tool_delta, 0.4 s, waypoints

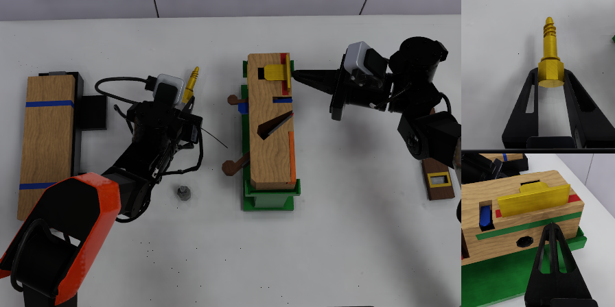R 110 769 377, -95 15 28, 28 0 96, 0. L -83 869 380, 27 52 81, 95 -1 -31, 22. Camera 913, 0 95 30, 100 0 0

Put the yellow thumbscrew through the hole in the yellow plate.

R500500500501501500500 L504500499500502500478
